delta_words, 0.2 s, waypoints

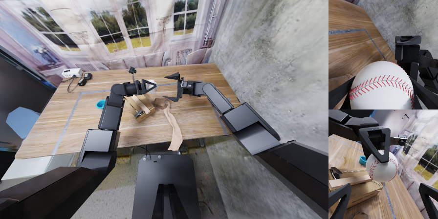R 9 367 354, -99 0 12, 10 -55 83, 99. L -64 373 362, 90 22 38, 40 -75 -52, 72. Base. Camera 589, 0 86 50, 100 0 0

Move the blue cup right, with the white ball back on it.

R left 20 tipaway 0 L left 1 tipnear 1 close 22 B500500500
